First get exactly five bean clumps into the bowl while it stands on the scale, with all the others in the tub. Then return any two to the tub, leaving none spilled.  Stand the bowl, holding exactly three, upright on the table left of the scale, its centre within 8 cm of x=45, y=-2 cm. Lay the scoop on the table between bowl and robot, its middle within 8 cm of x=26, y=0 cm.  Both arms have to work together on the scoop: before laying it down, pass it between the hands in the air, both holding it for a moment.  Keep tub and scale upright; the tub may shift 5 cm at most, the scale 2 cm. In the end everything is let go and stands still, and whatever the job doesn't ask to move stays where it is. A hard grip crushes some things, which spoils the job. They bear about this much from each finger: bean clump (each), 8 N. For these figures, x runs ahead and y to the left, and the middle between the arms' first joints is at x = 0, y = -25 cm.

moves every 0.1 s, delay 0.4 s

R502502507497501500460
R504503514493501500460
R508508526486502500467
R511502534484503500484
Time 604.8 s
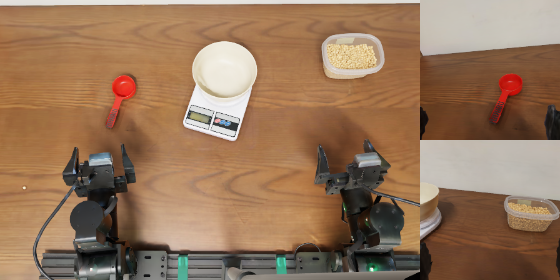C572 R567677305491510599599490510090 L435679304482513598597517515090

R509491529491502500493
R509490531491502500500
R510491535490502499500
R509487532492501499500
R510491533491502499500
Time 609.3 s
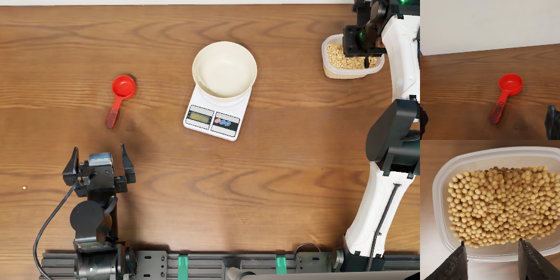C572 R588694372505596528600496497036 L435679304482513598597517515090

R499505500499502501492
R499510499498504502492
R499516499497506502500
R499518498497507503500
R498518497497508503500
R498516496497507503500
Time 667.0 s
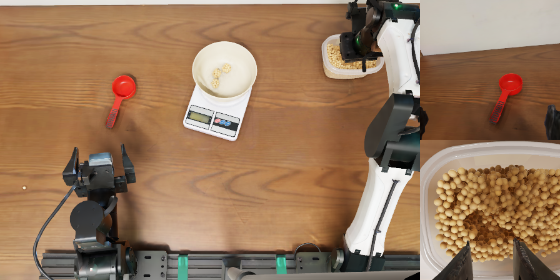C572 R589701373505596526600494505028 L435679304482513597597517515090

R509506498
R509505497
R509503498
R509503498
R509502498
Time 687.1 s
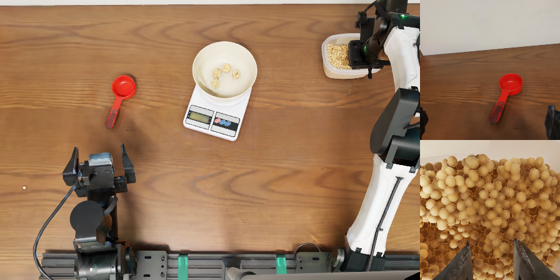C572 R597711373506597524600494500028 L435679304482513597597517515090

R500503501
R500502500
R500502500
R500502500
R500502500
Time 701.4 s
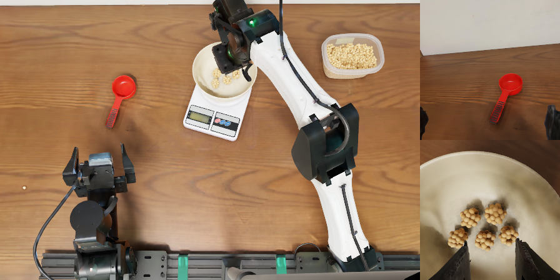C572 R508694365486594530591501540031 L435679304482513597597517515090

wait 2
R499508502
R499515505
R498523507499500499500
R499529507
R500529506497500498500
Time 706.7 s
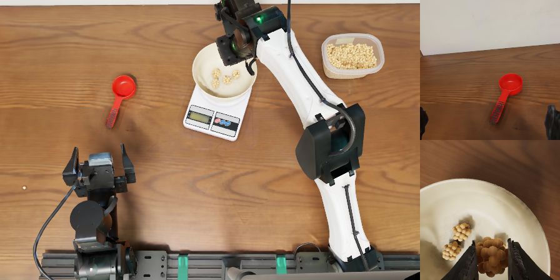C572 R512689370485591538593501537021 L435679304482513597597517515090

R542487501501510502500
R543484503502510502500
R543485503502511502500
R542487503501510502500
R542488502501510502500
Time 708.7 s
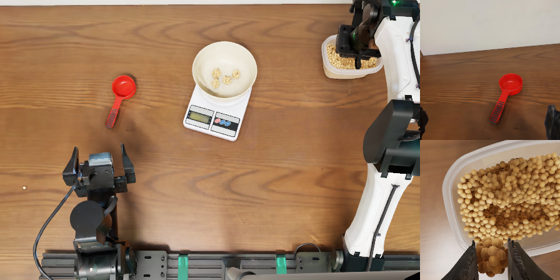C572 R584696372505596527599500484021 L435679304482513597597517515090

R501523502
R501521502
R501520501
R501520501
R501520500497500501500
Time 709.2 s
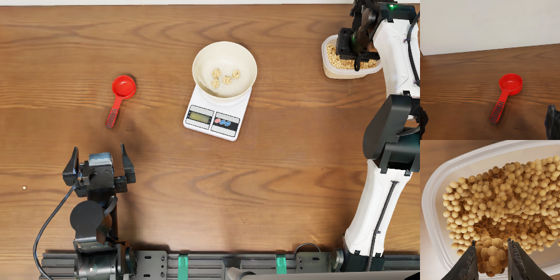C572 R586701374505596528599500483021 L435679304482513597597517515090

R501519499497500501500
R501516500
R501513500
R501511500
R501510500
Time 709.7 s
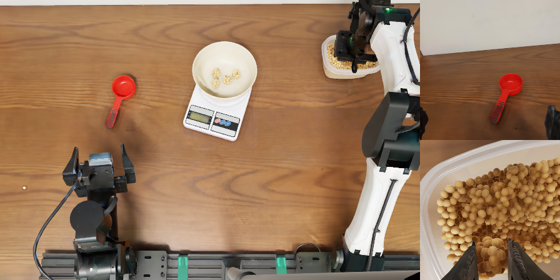C572 R586705375505596527599500483021 L435679304482513597597517515090

R501510500
R501509500
R501505501
hold
R500498501
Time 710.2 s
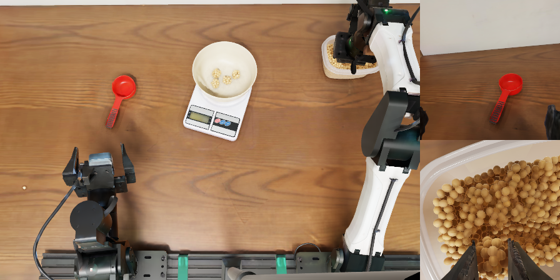C572 R586707374505596526599500483021 L435679304482513597597517515090

R499498501
R499498501
R500498501
R500498501
R500498501
hold
R500498501
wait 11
R500500500500500500511
R500500500500500500511
R500500500500500500506
hold
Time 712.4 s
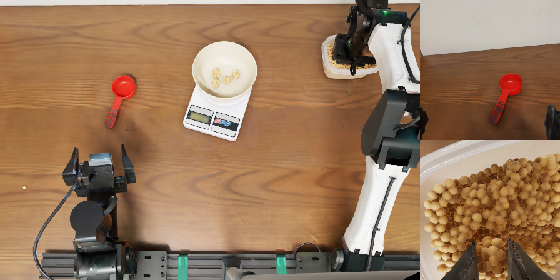C572 R587709374505597525598500482021 L435679304482513597597517515090

hold
hold
R500490501502500500500
R500480502504500500500
R500466504507500499500
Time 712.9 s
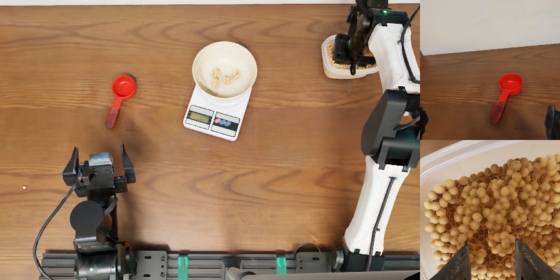C572 R587708374505597525598500482031 L435679304482513597597517515090

R500453505510500498500
R490439501510498499500
R479429496508496499500
R465441495507493499500
R455457496507491499500
R447474493504489499500
R446485489502488500500
R450490488501489500500
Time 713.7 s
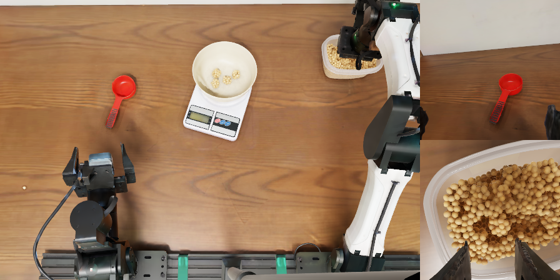C572 R586697374505595529599500483031 L435679304482513597597517515090

R452489488501490500500
R451486488502490500500
R450485488502489500500
R450485487503489500500
R451486487502489500500
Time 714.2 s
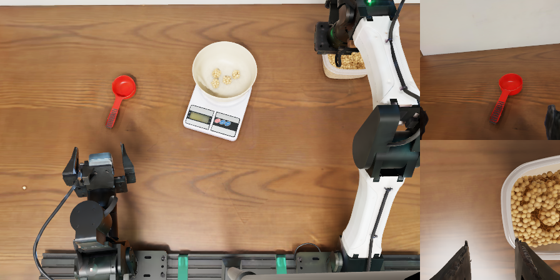C572 R568691373501594533600500497031 L435679304482513597597517515090

R451486487502489500500
R452485487502490500500
R452485488502490500500
R452484489503490500500
R452485491503490500500
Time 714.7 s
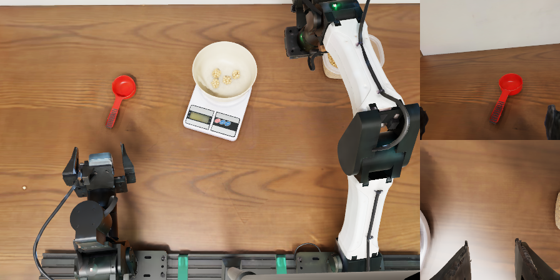C572 R549690371496594533599500511031 L435679304482513597597517515090

R452490490501490500500
R452493490501490500500
R453501490499490499500
R453511489498489498500
R452516490498488498500
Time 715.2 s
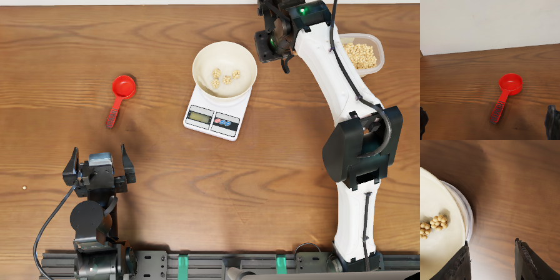C572 R530686368491593534597500525031 L435679304482513597597517515090

R455517490498488498500
R465525492497491498500
R475531494497494498500
R483533496496497498500
R486532495496498498500
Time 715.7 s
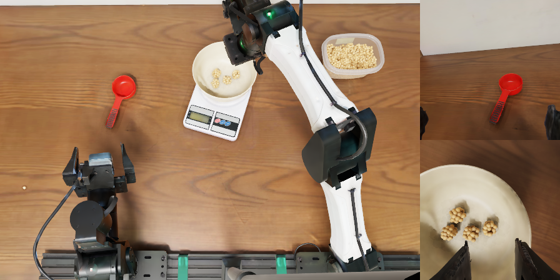C572 R512686366486593534593501537031 L435679304482513597597517515090

R488528493496498498500
R489524493497498498500
R492524492496498498500
R494526492496499497500
R495528491495499497500
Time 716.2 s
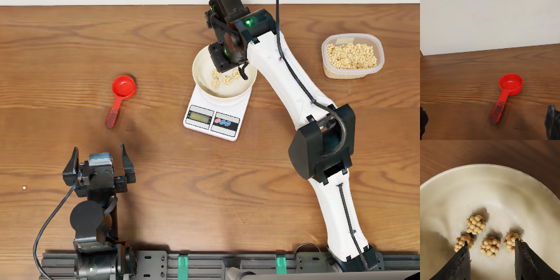C572 R505694366485594532591500542031 L435679304482513597597517515090

R495528490495499497500
R495526491495499497500
R495526491496499497500
R495523491496499498500
R495518490496499498500
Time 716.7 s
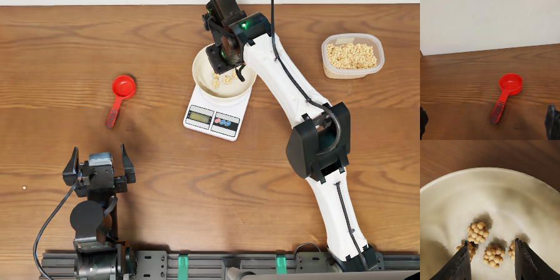C572 R504698367485594532590500543031 L435679304482513597597517515090

R495516490496499498500
R495515490496499498500
R495515490497499498500
R495515490497499498500
R496513491497499498500
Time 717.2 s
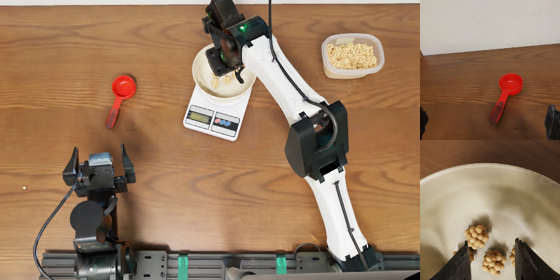C572 R504701367485594531590500543031 L435679304482513597597517515090

R497506495
R500503498
R501502499
R501502499
R501502499
R501502499
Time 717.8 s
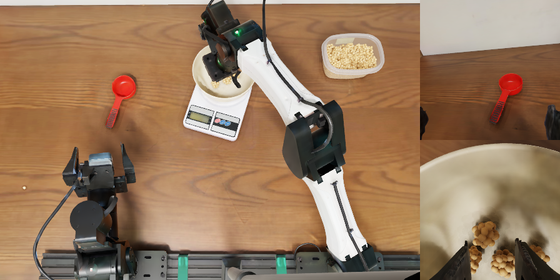C572 R502704365486595528590500544031 L435679304482513597597517515090

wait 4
R498504502
R497508503
R496509504
R494506505
R493501507502499501500
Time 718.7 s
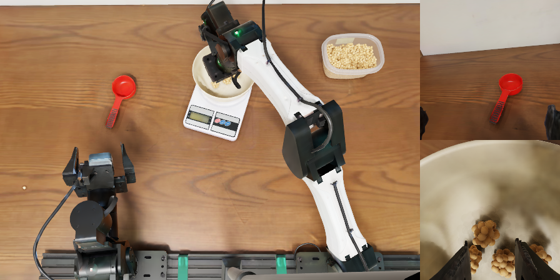C572 R502705365486595528590500544031 L435679304482513597597517515090

R492499508503499502500
R491497510504499502500
R491495510504499502500
R492493509504499502500
R493492508504499502500
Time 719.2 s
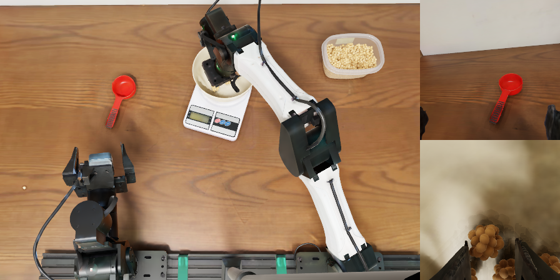C572 R502711364488596524590500544031 L435679304482513597597517515090

R495492507504499502500
R495492507504499502500
R495493505503499501500
R496494504
R496494504
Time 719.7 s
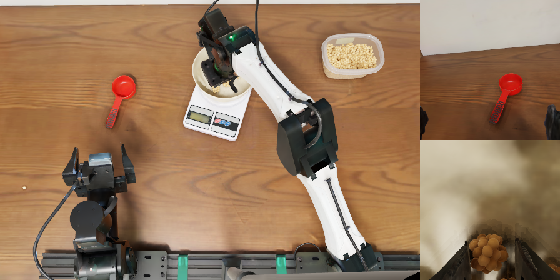C572 R501712365488596525590500544031 L435679304482513597597517515090

R497493504
R499494504
R499496503
R500497502
R500498501
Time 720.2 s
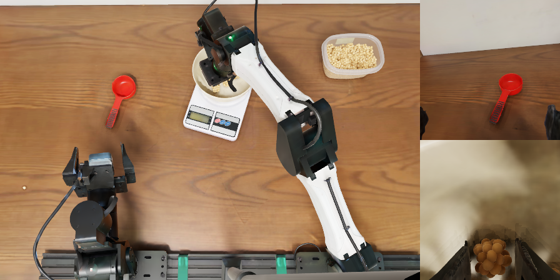C572 R500712366487596526590500544031 L435679304482513597597517515090

hold
hold
hold
R501500500500500500488
R501500500500500500488
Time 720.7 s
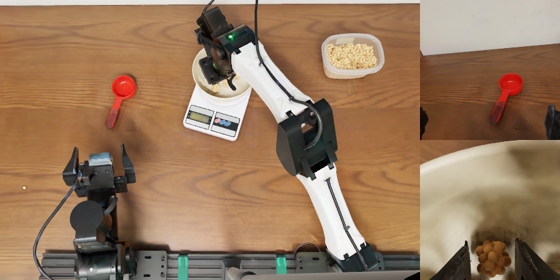C572 R500711366486595527590500544031 L435679304482513597597517515090

R501500500500500500494
hold
hold
hold
hold
hold
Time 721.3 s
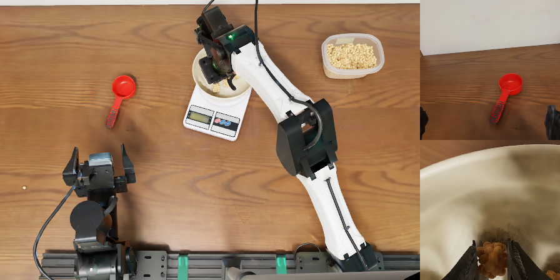C572 R500711367486595528589500545020 L435679304482513597597517515090

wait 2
R500490500501500501500 L499504505497502499460
R500480502503500502500 L498507509494503499460
R499467503506500503500 L497516517488507498481
R498453504508500505500 L498517523485512497500
R500439503510500505500 L500514524485514497500
R502430502510500506500 L505509524487516497500
R504432500509500505500 L507503523491516498500
R517444499507503504500 L504501523492515499500
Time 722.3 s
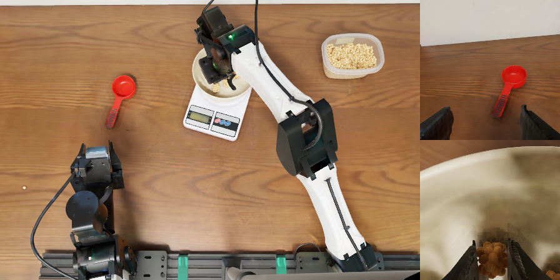C572 R500710367486595528589500545020 L432683307482523596598516515050

R528451502506506503500 L502501524492514499500
R537457502504509503500 L501500524493513499500
R547468504503511502500 L500502523492512499500
R551481503501512501500 L499503521492511499500
R550488503500512501500 L498505522491511499500
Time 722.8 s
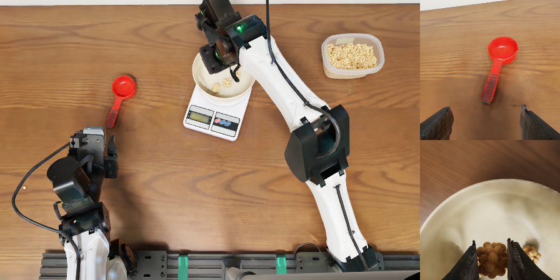C572 R500693366482592536589500545020 L431693315496546589599511498050

R535488502500509502500 L499500516495509499500
R535487502501509502500 L499501517495509499500
R537486502501510502500 L498503518494509499500
R544485502501511502500 L497506521492510498500
R535483503502509502500 L498502516495508499500
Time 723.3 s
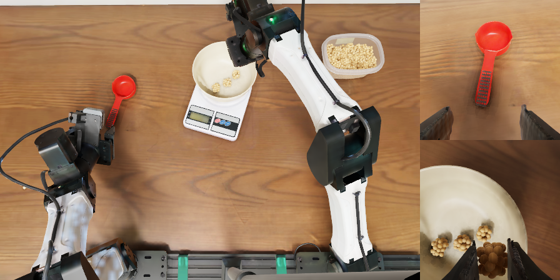C572 R517688368486592537594500534020 L429698323508560580599506485050

R535484502502509502500 L498499514498507499500
R537486501502510502500 L499499513498507499500
R544487501501511502500 L498501514496507498500
R536486502502509502500 L499500511498505499500
R535486502502509502500 L500496508501504500500
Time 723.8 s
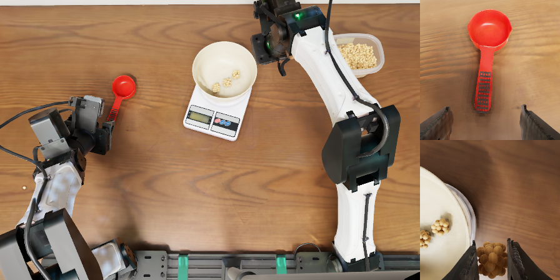C572 R531690369491593536597500525020 L428702328516569571597502477050

R536487501502509502500 L501495505501503499500
R542487501501511502500 L501495505501502499500
R534486501502509502500 L501495505
R534486501502509502500 L501496504
R536488500501509502500 L501497503
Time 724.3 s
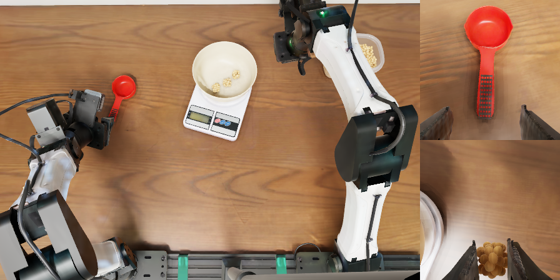C572 R545691369495594535599500514020 L427703331519573566596500472050

R542489500501511502500 L501498502
R534489499501509502500
R534490499500508502500
R535492499499509502500
R542493501499510502500
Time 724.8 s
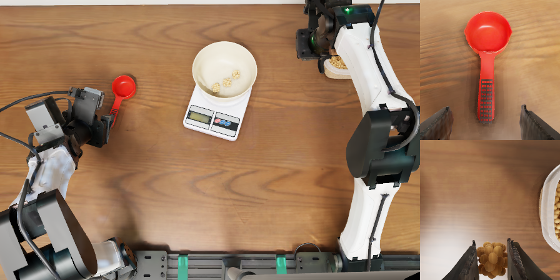C572 R560692371499594534600500503020 L428702332520572566596500471050

R534493505501508501500
R533500505500508501500
R534507504498509501500
R541510504497510501500
R535507503498509501500
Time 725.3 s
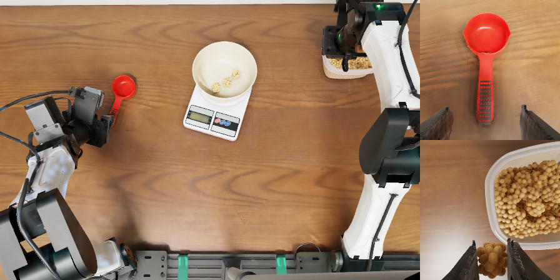C572 R576690371503594533600500491020 L428702332521572566596499470050

R527515504498507501500
R519521506498505501500
R516526507498504502500
R518525508498504501500
R515516506499504501500
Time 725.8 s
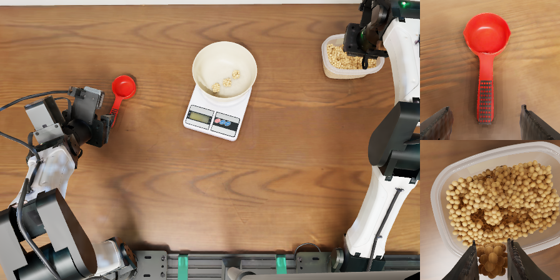C572 R589693372506595531598500481020 L428702332521572566596499471050

R510512507
R507509507
R506510506
R506513502
R505517500497502502500
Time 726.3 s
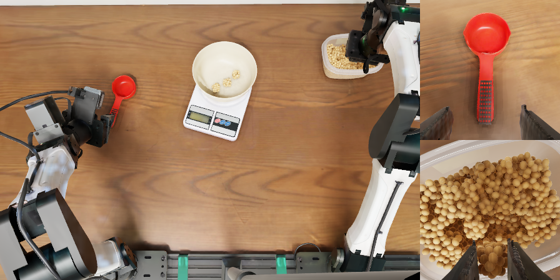C572 R593702373507596527598499478020 L428702332521572566596499471050

R505519498496502502500
R505519499497502502500
R505513500498502502500
R505508500
R505507500
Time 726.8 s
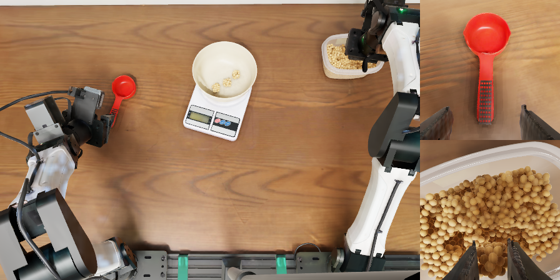C572 R594704375507595529598500478020 L428702332521572566596499471050

R505507500
R505506500
R505506500
R504505501
R502501502
R500497503
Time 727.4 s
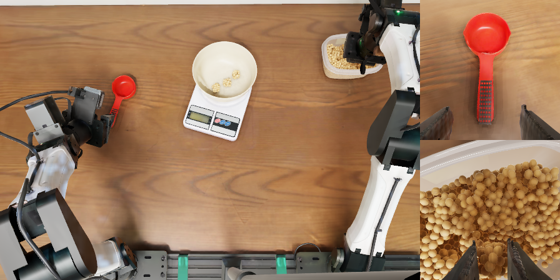C572 R594707375507596527598499478020 L428702332521572566596499471050

R499495503
R499496502
hold
hold
hold
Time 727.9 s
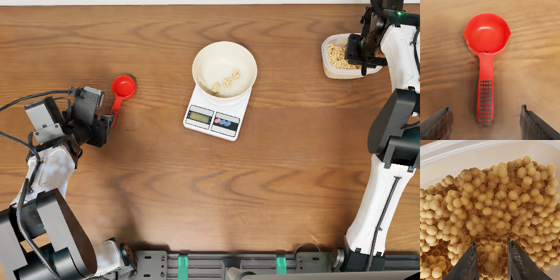C572 R595709375507596526597500477020 L428702332521572566596499471050

hold
R500500499500500500511 L501508504
R500500499500500499511 L502516507
R500490500502500499506 L503525511500501500500
R500481501504500499500 L505531510
R501467502507500498500 L508531506
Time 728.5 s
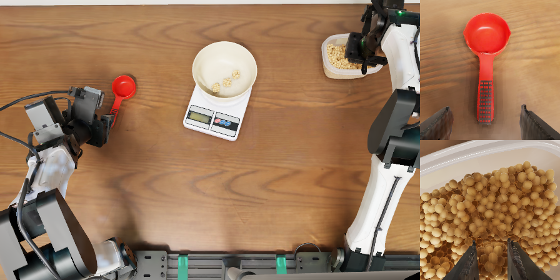C572 R595708375506596527597500476020 L428702332521572566596499471050

R501453503509500497500 L509528503
R495442497511498497500 L509524499
R488437490512496497500 L509523497
R485444486511495497500 L509521495
R477461481510492498500 L509521493497500499500
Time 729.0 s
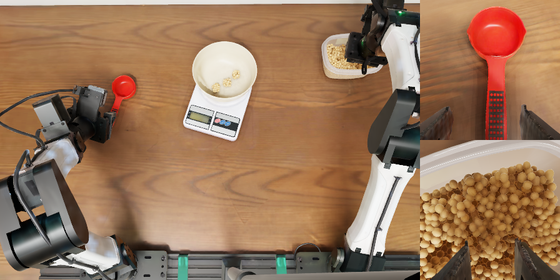C572 R595707375506596528597500476030 L426711338520571568595501470050

R468477475508488499500 L510521493497500499500
R458486469506484499500 L510522493497501498500
R465487478505486499500 L510519492497501498500
R466485478506486499500 L509514490497501498500
R466486476508486499500 L509509491
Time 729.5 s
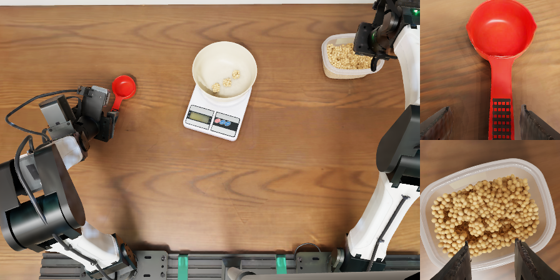C572 R593691371508591540598501478030 L426716340520570568596502471050

R460488469507485499500 L509508491
R467487477506487499500 L509508491
R467486477507487499500 L509508491
R469489477507487499500 L508506493
R467491473506487499500 L505503497
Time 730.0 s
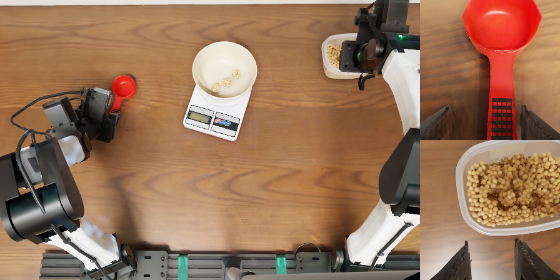C572 R581690362501589546600502493030 L427719341520571568596501470050

R469490478506488499500 L503501499
R477491482505490499500
R481493485504492499500
R483494486504493499500
R483494487504493499500
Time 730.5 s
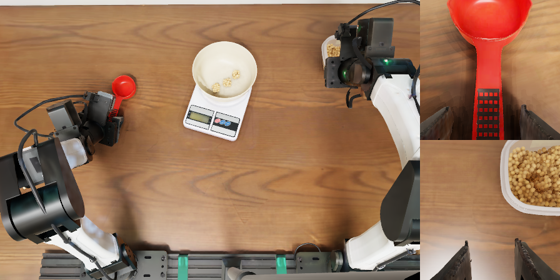C572 R570687354495586551600502506030 L429721339521572566595500470050

R484494488504493499500
R486494489504493499500
R486494488504494499500
R486494488504494499500
R487494489504494499500
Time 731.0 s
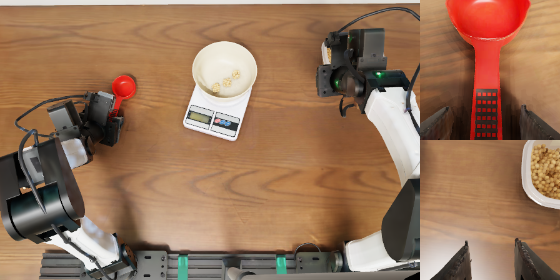C572 R564686350492584553599502513030 L429721339521572566595499470050

R490494492503495499500
R492495493503496499500
R493496494503496499500
R493496494503496499500
R493496494502496499500
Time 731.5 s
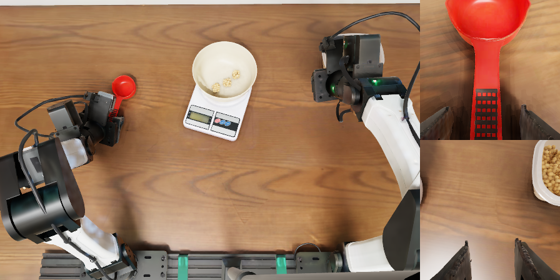C572 R561686348490583554599501516030 L429721339521572566595499470050

R493495494502497499500
R495495495502497500500
R498498497
hold
hold
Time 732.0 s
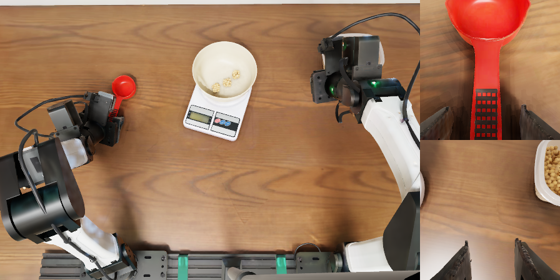C572 R561685347489583555598501518030 L429721339521572566595499470050

hold
hold
hold
R495500498500499500540 L500500500500500500495
R490500497501497500540 L500500500500500500495
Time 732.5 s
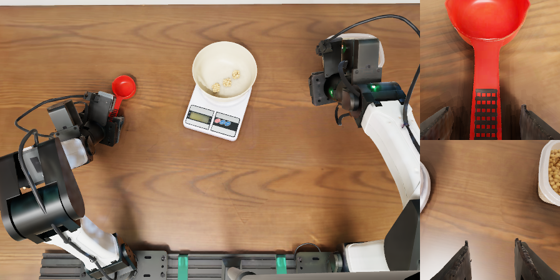C572 R559684346488582556598500520030 L429721339522572566595499470050

R479500493501492501538 L500500500500500500490
R471498490502489502520 L499500500500500500490
R463497488503485503509 L500500500500500500490
R460497487503484503500 L500500500500500500490
R458498486502483503500 L499490500500500500490
R457499486502483503500 L499480500500500500490
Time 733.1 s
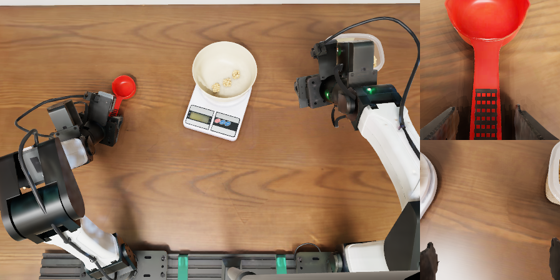C572 R556685345485582556597501525085 L429721339522572566595499470040

R462499487502484503500 L500464499501499501490
R466498488502486502500 L498448503504500502490
R471498489502488502500 L497442507506500503490
R467498488502487502500 L497448507506506504495
R463498486502485503500 L499455503506512504495
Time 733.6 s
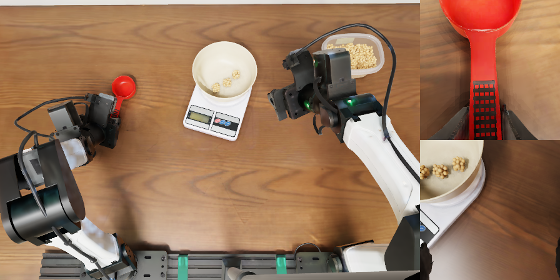C572 R539685340470579554589503545089 L430721336523574563595496470022

R459499485502483503500 L501463499505519505495
R458499485502483503500 L502466497506523506505
R458501485502483503500 L501467496508525506500
R458503485501483502500 L502468495509526506500
R458506485500482502500 L503469494509527506500
